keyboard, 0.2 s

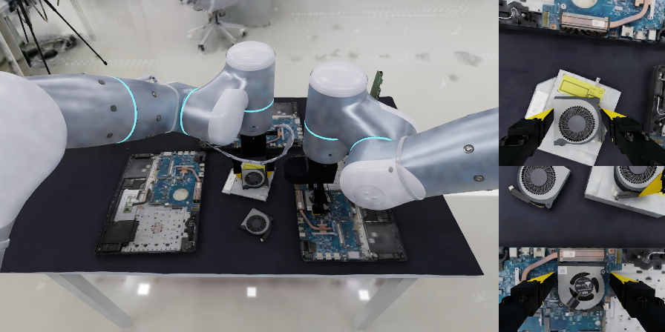R 156 652 464, 2 100 0, 2 0 100, 83. L -7 654 554, 0 100 1, 100 0 7, 69. Camera 679, -2 74 67, 100 3 0

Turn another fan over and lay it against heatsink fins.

R> r1 L> x40
